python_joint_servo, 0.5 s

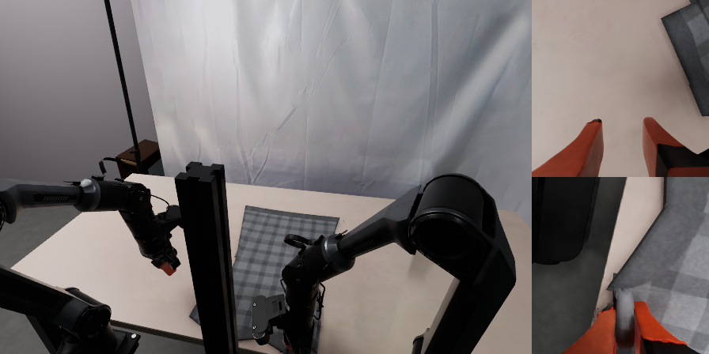R joints 66 93 -34 4 34 -43, 89 -91 18, 2 3 -100, 97 23 2, 12. L joints -17 69 -31 -7 48 22, 185 231 89, 16 -11 -98, -53 -85 1, 30. Camera -272 -95 620, 86 15 -49, 17 -98 0
right.servo_j([1.149, 1.626, -0.586, 0.062, 0.589, -0.743])
right.gripper.move(0.012)
left.servo_j([-0.302, 1.202, -0.547, -0.114, 0.845, 0.387])
left.gripper.move(0.030)

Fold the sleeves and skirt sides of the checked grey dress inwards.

right.servo_j([1.169, 1.292, -0.670, -0.106, 0.977, -0.628])
right.gripper.move(0.000)
